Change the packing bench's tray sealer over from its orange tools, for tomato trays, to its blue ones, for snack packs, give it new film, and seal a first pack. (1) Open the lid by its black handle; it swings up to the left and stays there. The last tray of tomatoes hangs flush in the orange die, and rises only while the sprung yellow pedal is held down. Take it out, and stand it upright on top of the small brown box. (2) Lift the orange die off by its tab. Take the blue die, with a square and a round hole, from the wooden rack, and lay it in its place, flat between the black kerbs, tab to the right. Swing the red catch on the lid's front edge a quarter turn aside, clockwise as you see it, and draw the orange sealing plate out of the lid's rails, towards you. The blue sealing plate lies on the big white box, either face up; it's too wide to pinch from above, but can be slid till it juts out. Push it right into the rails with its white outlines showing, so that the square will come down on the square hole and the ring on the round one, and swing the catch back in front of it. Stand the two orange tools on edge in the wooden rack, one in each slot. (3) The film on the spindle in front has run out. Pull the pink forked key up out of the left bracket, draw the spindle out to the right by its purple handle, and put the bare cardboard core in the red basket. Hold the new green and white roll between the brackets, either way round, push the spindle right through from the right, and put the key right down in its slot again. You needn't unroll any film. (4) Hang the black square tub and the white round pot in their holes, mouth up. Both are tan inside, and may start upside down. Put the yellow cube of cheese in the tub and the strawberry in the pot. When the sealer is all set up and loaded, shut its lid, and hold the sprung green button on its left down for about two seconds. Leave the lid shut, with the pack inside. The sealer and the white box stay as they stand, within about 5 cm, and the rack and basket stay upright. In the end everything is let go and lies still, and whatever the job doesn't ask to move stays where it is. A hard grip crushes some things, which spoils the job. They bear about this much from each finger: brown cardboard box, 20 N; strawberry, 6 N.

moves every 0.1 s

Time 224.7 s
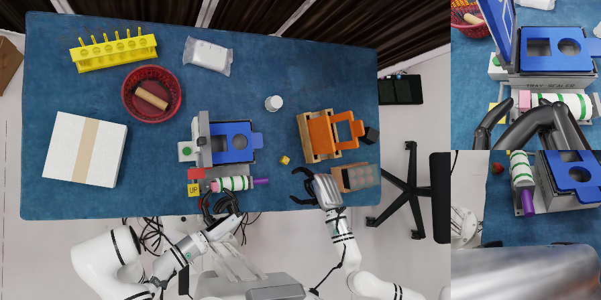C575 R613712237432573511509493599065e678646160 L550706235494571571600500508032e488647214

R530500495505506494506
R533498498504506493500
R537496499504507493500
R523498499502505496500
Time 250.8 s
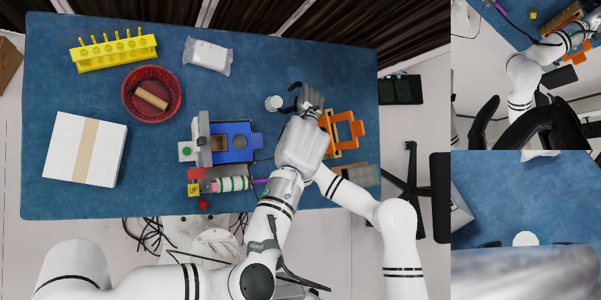C575 R608716304456586525550500587067e626633224 L580640257562574474550488586071e482591216

R499502501
hold
hold
hold
R498510501
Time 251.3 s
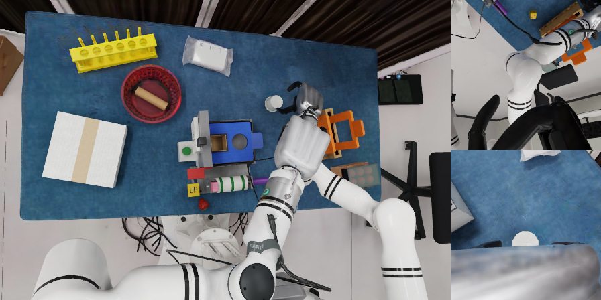C575 R607717305456586525550500587067e625634223 L580640257562574474550488586071e482591216

R497518502500499500500
R496521500
R497516501
R498513500
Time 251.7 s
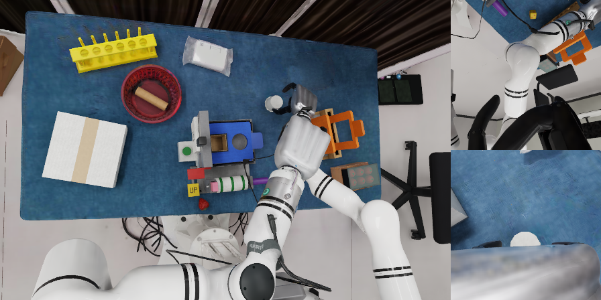C575 R606724305456586524549500587067e622639222 L580640257562574474550488586071e482591216

R498511500
R499509501
R499508501
R499507501
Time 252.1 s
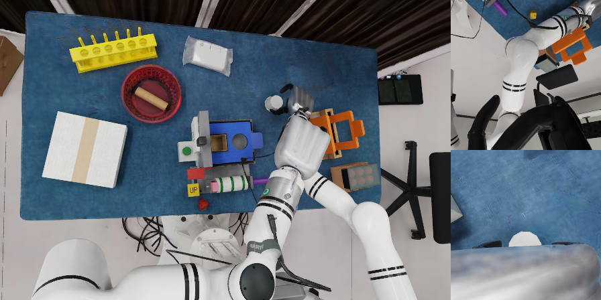C575 R606727305456586524549500587067e619642220 L580640257562574474550488586071e482591216

R499508500
R499507500
R499504500500500499460
R499501500500500499460
